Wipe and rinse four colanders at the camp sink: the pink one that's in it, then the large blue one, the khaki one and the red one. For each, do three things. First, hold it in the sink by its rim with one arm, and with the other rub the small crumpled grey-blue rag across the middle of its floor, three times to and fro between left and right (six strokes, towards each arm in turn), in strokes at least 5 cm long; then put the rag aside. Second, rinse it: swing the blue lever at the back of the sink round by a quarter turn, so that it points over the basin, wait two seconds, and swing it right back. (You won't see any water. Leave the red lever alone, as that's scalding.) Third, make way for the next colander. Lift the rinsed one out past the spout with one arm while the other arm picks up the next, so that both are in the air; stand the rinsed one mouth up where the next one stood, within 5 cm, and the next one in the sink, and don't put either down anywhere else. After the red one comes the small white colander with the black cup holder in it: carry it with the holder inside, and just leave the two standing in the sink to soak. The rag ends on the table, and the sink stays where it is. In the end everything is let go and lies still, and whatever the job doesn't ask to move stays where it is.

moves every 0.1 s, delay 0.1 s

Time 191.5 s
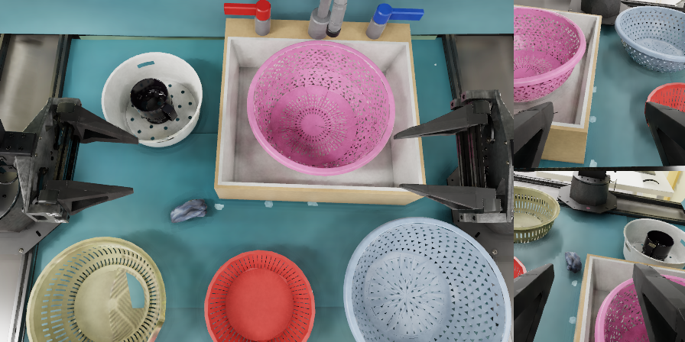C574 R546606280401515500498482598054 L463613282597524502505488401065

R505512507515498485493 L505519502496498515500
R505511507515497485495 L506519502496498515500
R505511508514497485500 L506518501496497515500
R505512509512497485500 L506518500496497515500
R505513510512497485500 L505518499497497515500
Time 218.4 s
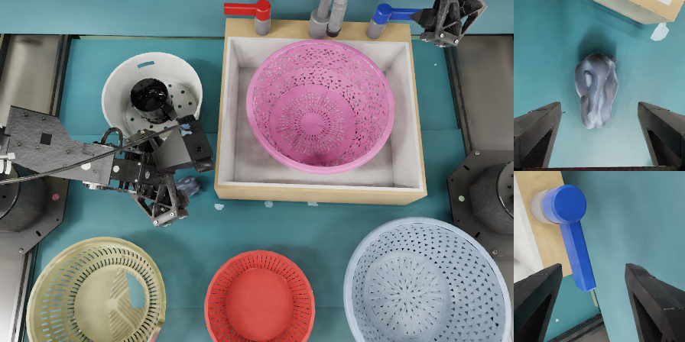C574 R572630360475582552527454585044 L469658286527595514533504406051

L522474487505521497500
R499510502 L523477487505521497500
R498520505 L524479487506521496500
R498529506 L525482487506521497500
R499536504 L524487486506521498500
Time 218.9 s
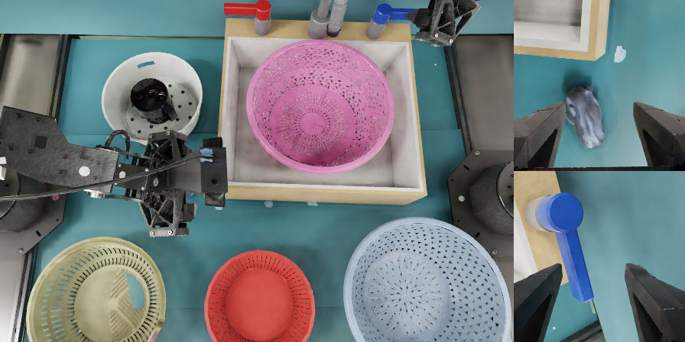C574 R570634362474581553527453584043 L479649280534593512499513401047

R500531501 L526490486505521498500
R501525500 L526493486505521498500
R501517495497504501500 L528494486505521498500
R501511490496508503500 L528495485505521498500
R500507487495510505500 L529495484505521497500
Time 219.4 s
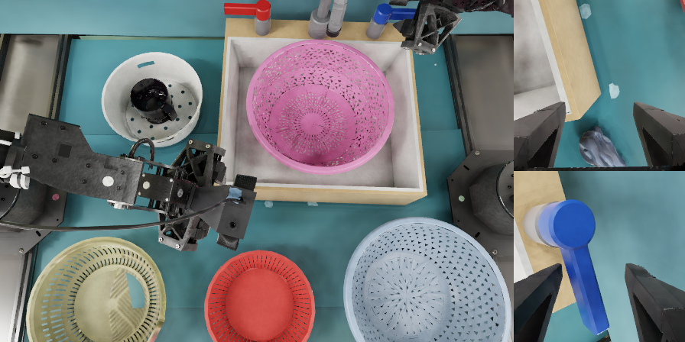C574 R570641364475581553531455583044 L488647276538592508469521407047

R497505485495509506500 L528497485505521497500
R496503482495510507500 L529497484505521497500
R496502481494510507500 L529497484505521497500
R495501480494510507500 L529497485505520497500
R495501479493511508500 L529497484505520497500
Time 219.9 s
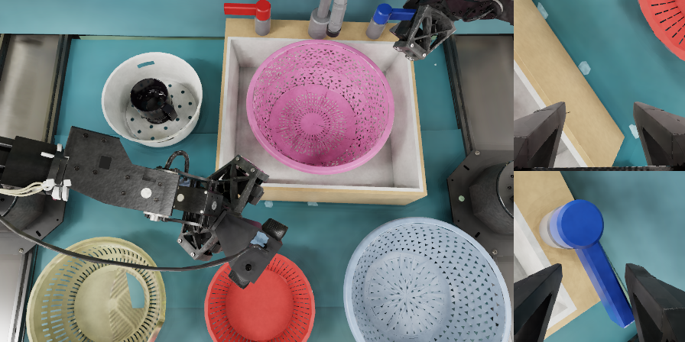C574 R569641360475582552551466579044 L500647270542591503440530426047

R493502478492511508500 L530496484505520496500
R491502478492511508500 L529497483505520496500
R489502477492511508500 L529496484505521496500
R488501478493511508500 L528496483505520497500
R487501480493511508500 L529496483505520496500
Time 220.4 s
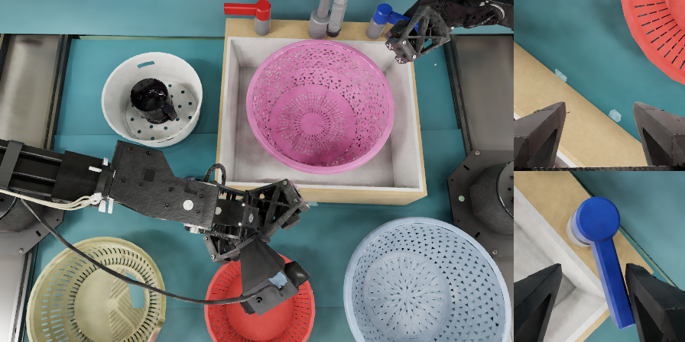C574 R565640354473583548572484567044 L513649264544590496418539457047

R487501482492511507500 L528496483505520496500
R487501485492511507500 L528496482505520496500
R486499488493512508500 L528495483505520497500
R485499489493512507500 L527494483505520497500
R483499491493511507500 L527494483505520496500
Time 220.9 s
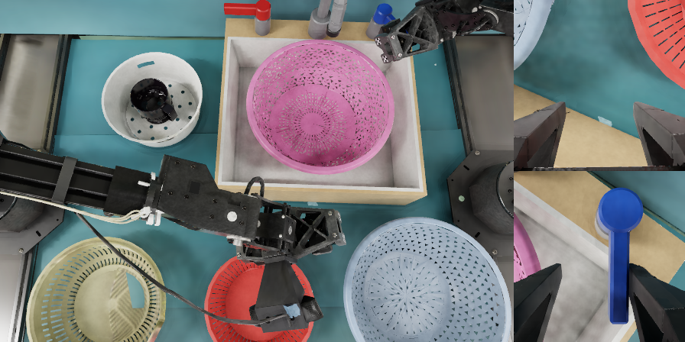C574 R561640350473585545585500552044 L524650258545589491411544488047

R487500493496505504500 L518493488502512496500
R489500494496504504500 L516493488502511497500
R489499495496506504500 L516492488502511497500
R489499495496506505500 L516492489502512497500
R491499495498502503500 L511492491501507497500
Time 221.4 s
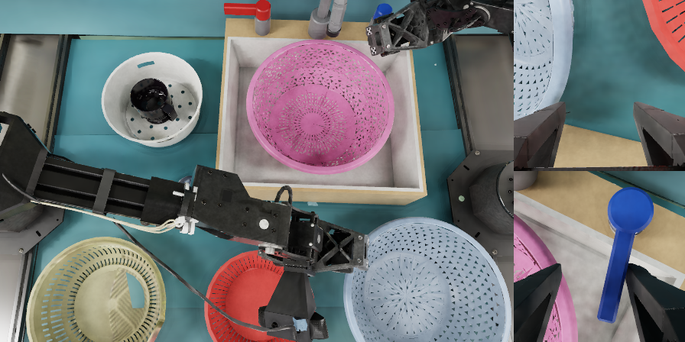C574 R558640350472586542592511539044 L532651254544589487412546512047

R492499495498502502500 L509491491500506497500
R492499496498502502500 L510490492500506497500
R492499496498502502500 L510490491500506497500
R492499496498502502500 L509491492501506498500
R492499496498502502500 L509490493501506498500
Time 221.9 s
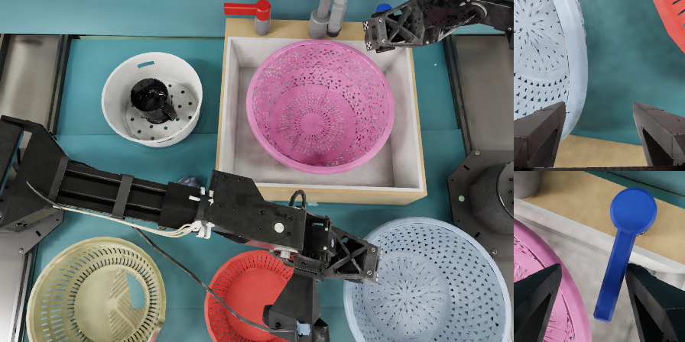C574 R556640350472587541594516531044 L536652252544588485415547524047

R492499496498502502500 L508490492500506498500
R493499496 L506489493499504497500
R494499496 L504490494
R495499496 L503489495
R495499496 L502489496
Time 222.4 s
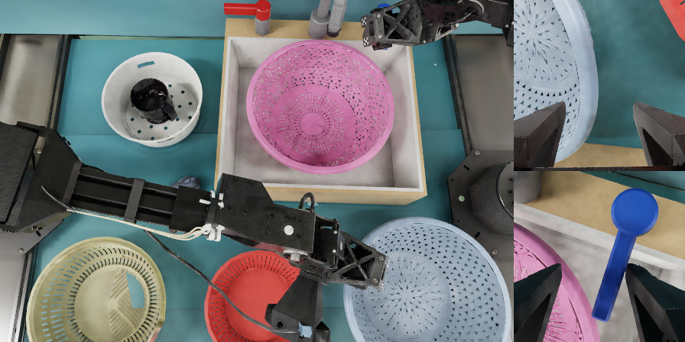C574 R556639350472587540595518527044 L538653251543589483417546530047

R495499496 L502488496
R495499496 L502489497
R496499496 L502489497
R496499496 L501491498
R496499497 L501490498
R496499497 L500492500
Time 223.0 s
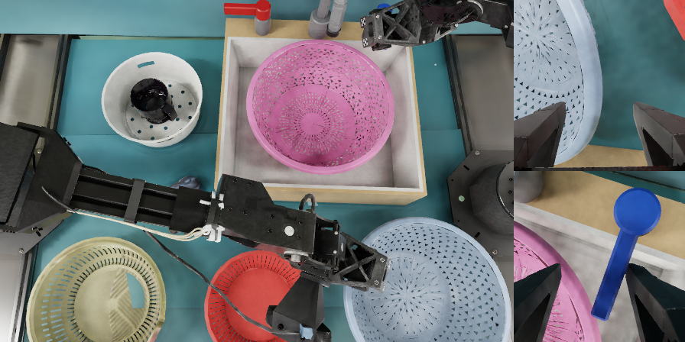C574 R555639350472587540594517528045 L538652250544588482417547530047

R496499497 L500492500
R497499497 L501493501
R497499497 L500495500
R496499497 L500498500
R496499497
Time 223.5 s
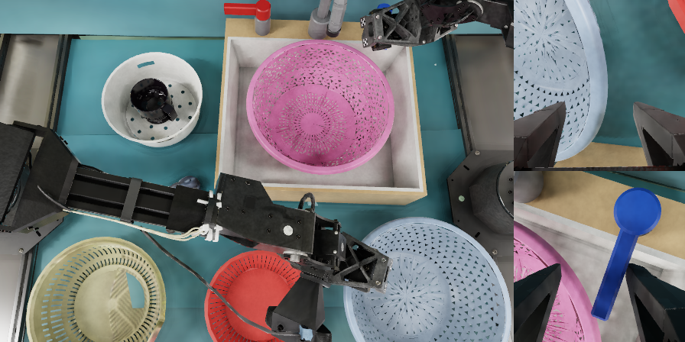C574 R555639350472587540594517528045 L538650250545587482418548530047

R496499497
R496499497
R499501499498503503500
R502502500496507505500
R506503503493512507500
R510505506492515507500
R513507508492516507500
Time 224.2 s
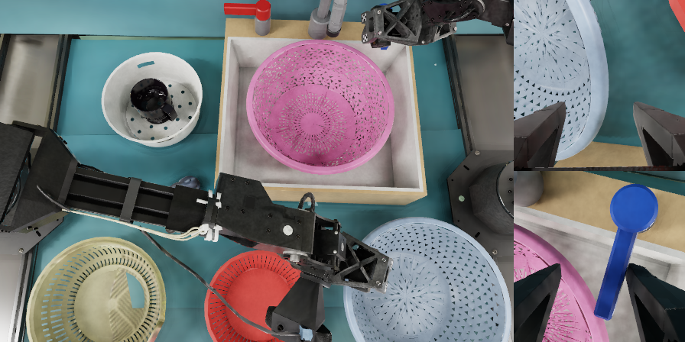C574 R555640349470587538595524520045 L538650250545587482418548530047

R516507510492516506500
R517507510494513504500
R516507509495511502500
R513507506497507500500
R512505505498505499500
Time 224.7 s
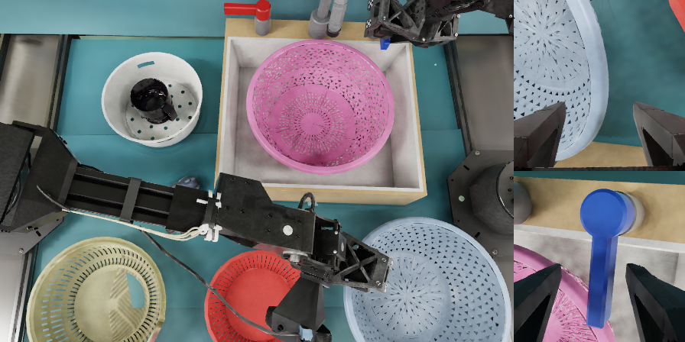C574 R557641351468588536594533502045 L538650250545587482418548530047

R511504504498503499500
R511504504499503499500
R511504505499503499500
R511504505499503499500
R509503504
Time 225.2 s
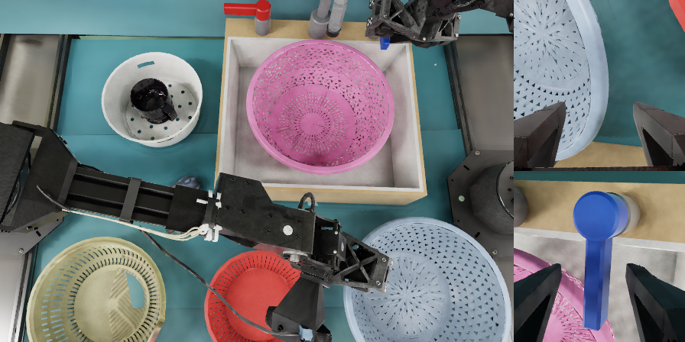C574 R558641352469588536594534499045 L538650250545587482418548530047

R505503501
R503503499
R502502499
R504503499
R507502499
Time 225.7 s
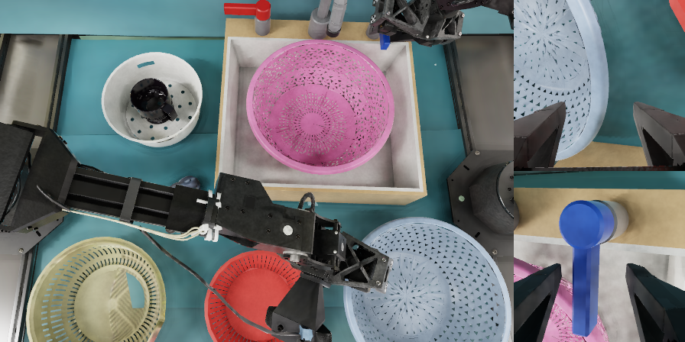C574 R559641353470588535594533498045 L538650250545587482418548530047

R509500500502496498500
R510498502505493497500
R510496503507489496500
R510494504509486495500
R513495505509485494500
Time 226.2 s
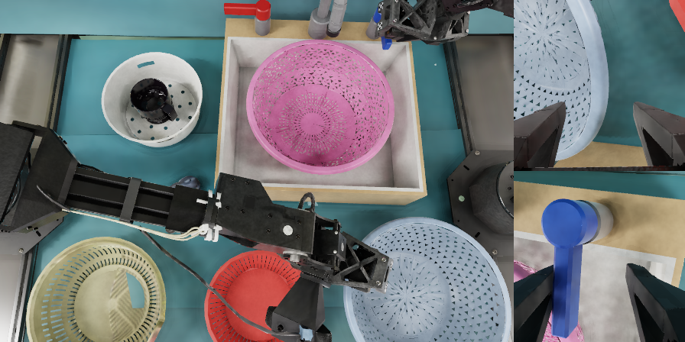C574 R563642353470588536595528511045 L538650250545587482418548530047

R514495505509485493500
R514495506509485493500
R515494508509485492500
R515494509509485492500
R515494510510485492500
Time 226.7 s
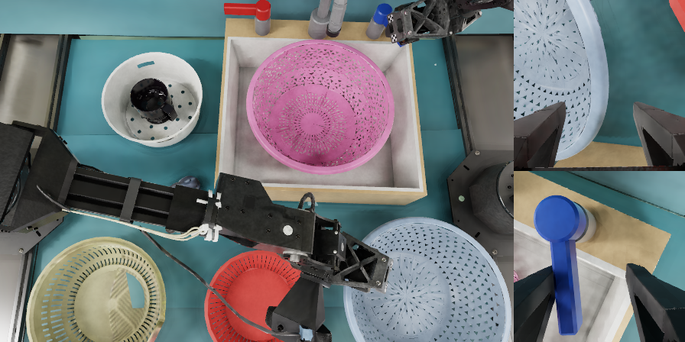C574 R568641355471587540591513539045 L538650250545587482418548530047

R514494512510485492500
R513494513510485492500
R511494514510485491500
R510494513509486491500
R507494510507491494500
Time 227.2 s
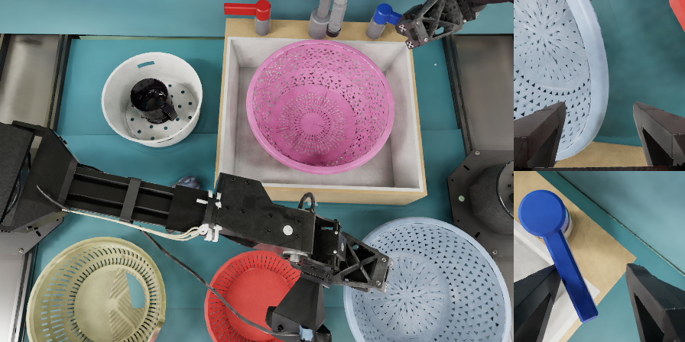C574 R572641359472585544576491565045 L538650250545587482418548530047

R505494511506492495500
R504494512507490494500
R503493512507491495500
R501493512508490493493
R499492512509488492493
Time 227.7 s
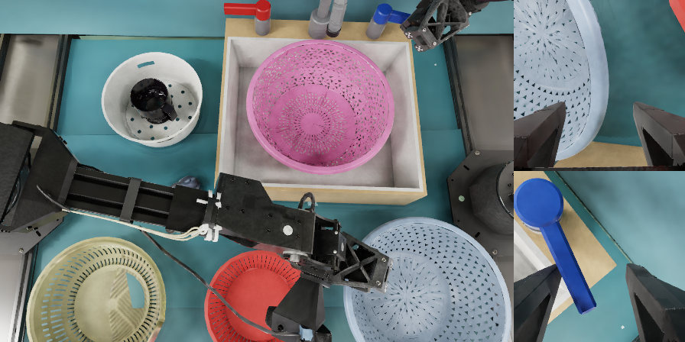C574 R574641361474585547562478575042 L538650250545587482418548530047

R497492511510486491489
R495492510510485491492
R494492508507490494495
R495493506504496498500
R495492505503499501500
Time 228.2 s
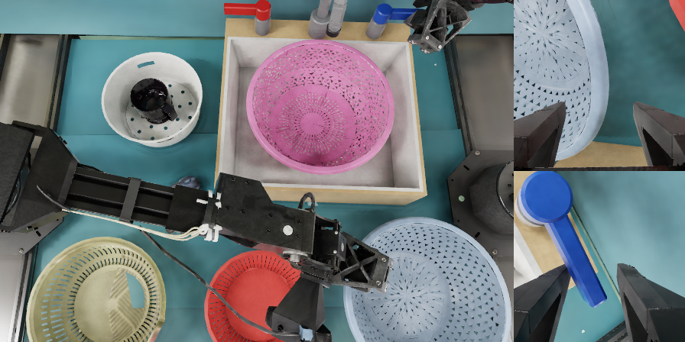C574 R574641363476584549545464582032 L538650250545587482418548530047

R496492505
R496492505
R496492505503500502500
R496492505502501502500
R496493505
R497493505
R497493505
R499484497
R502474489502500502500
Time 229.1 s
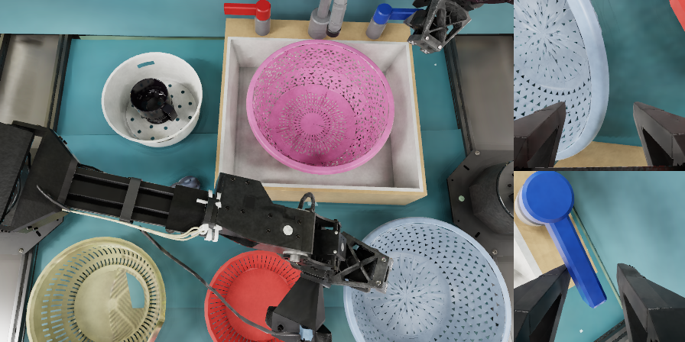C574 R574641363477584549544464582032 L538650250545587482418549530047

R502470480503498500500
R502472473503495499500
R497485465502490496508
R494498459501485493508
R492507456500482491510
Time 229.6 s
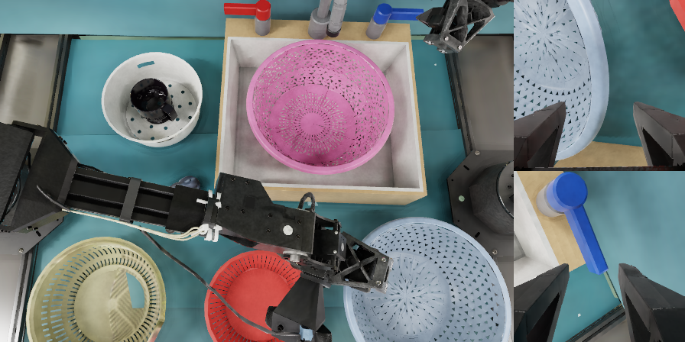C574 R574629355473581553538459583036 L538650250545587482418549530047

R491510456500481490506
R492512457500481490505
R492513457501480490500
R493514457501480490500
R493514457501480490500
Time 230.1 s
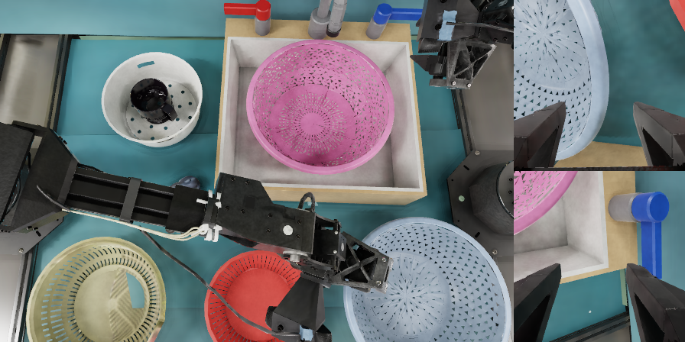C574 R568630336468582547505452587045 L538650250545587482418549530047

R494515458500480489500
R495516459501480489500
R495516459501480489500
R496516460501480489500
R496516461501479489500
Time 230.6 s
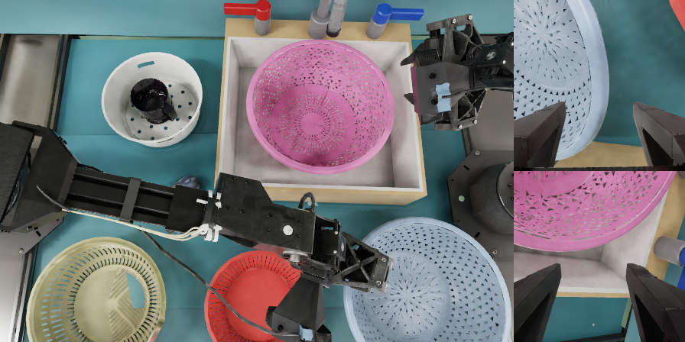C574 R563632320464584540473450582045 L538650250545587482418549530047

R497516461502479489500
R497516465502481490500
R498516469502484490500
R500515476501487491500
R503514485500492493500
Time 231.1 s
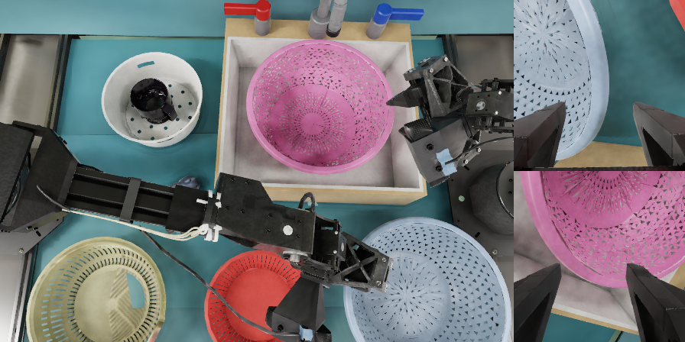C574 R559635307462586534449450570045 L538650250545587482418549530047

R504515489500494494500
R503515489501494494500
R502515488501493493500
R502514489500494494500
R504514490500495494500
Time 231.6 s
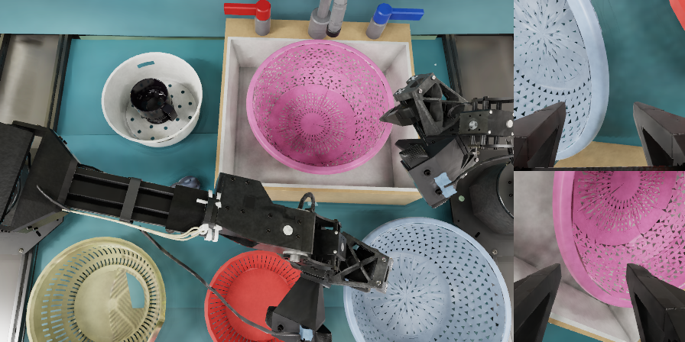C574 R557636302462587531441451564045 L538650250545587482418549530047

R503513491501495494500
R502513490501494494500
R504512492501495495500
R505511495500497496500
R506509497500499496500
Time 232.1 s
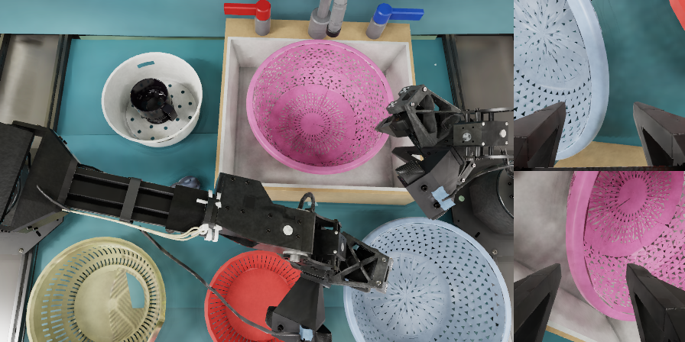C574 R556638299462587530436452560045 L538650250545587482418549530047

R507510498500499496500
R507510498500500496500
R507510498500500496500
R506508498500500496500
R504505499
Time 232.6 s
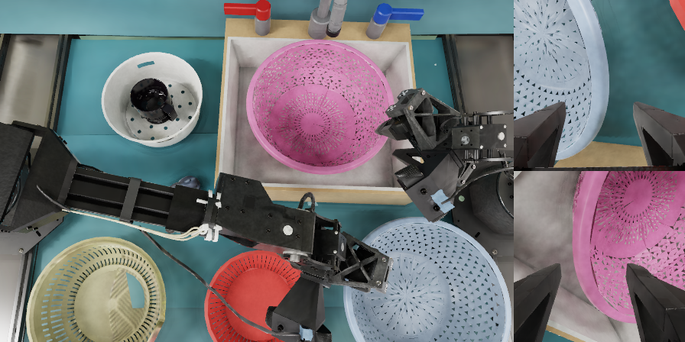C574 R557639299464588530434453559045 L538650250545587482418549530047

R502502500
hold
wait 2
R497509503 L505510498
R493519506 L510518497
R491524509 L512527495
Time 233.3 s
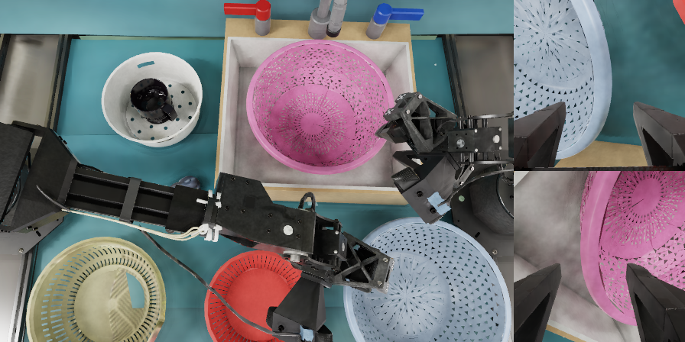C574 R556643299465589529433454558045 L540649249547586482419550529047

R490524511 L512535495
R492520510 L509533494
R494515508 L507528495
R497508506500501501460 L503522497501500502460
R499504504500501501460 L501517497501500502460
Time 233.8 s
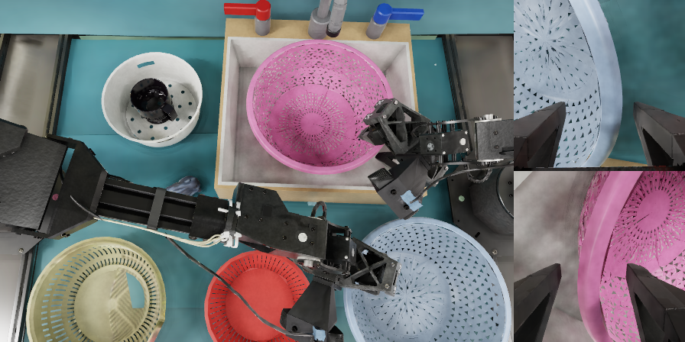C574 R553651302465589529433454558038 L544657248547587482419550529040

R500500503500501501469 L500514498501500502468
R501500503500501500489 L499514498500500503487
R500500503500501500494 L499513498500500503491
R500500503500501500494 L498513499500500503492
R501500503500501500494 L498511498500500502492
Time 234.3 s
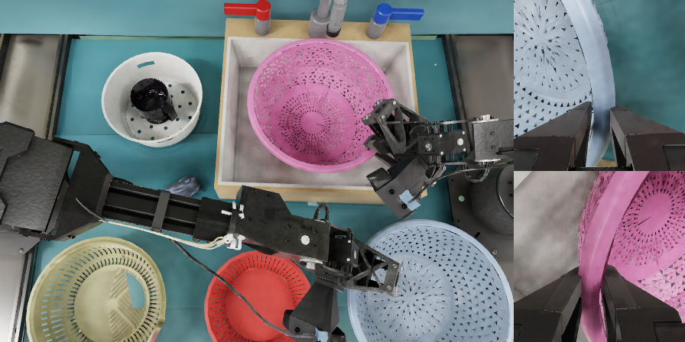C574 R553651302465589529433454558007 L545658248547587482418550529009

R501500502 L497511499
L497510500
R500493500 L497503500
R499488499 L497498500
R499480500 L498490499
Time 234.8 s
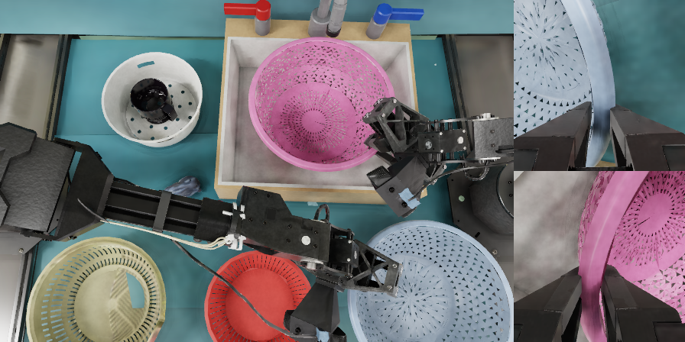C574 R554651302467590530433456559007 L545658248546587482418550529009

R496473500 L499482499
R494477500500500503494 L500485499
R494485500500500503494 L501487499
R494490501500500503494 L502489500
R494492501 L502490500
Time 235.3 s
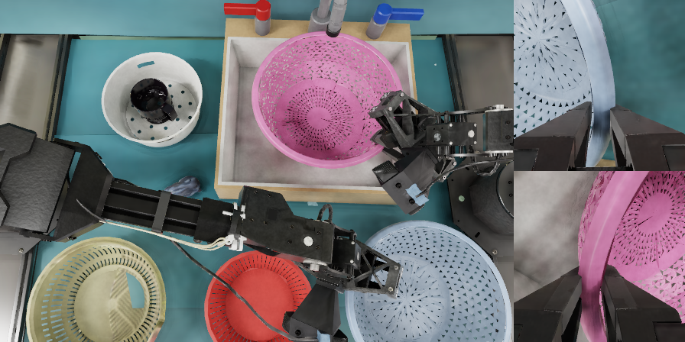C574 R554647302468590529433456560007 L543656248543588483417547530009

R494491501501499503494 L502489500
R494491500501499503494 L502489500
R494493499 L502490500
R497496499 L502490500
R498498499 L502491500
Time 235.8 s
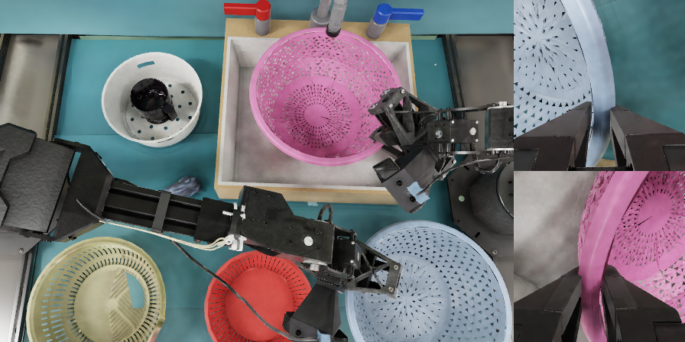C574 R553645303466589529434455560007 L543656248543588483417547530009

L501492500
L501493500
L501494500
L501496500
L501498500
